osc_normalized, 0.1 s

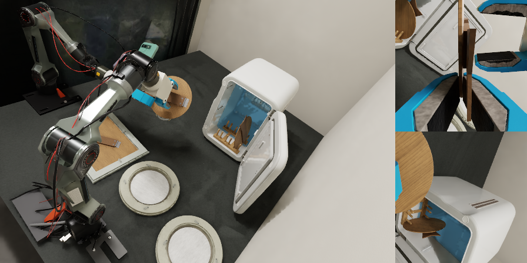R 358 -119 311, 62 33 -71, 53 48 69, 62. L 315 -76 252, 54 -84 -1, -59 -38 71, 3. Camera -44 -707 863, 52 50 -69, 83 -50 27

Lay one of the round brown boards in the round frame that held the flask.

[0.011, 0.008, -0.012, 0.000, 0.000, 0.000, 0.20, 0.000, 0.000, 0.000, 0.000, 0.000, 0.000, 1.00]
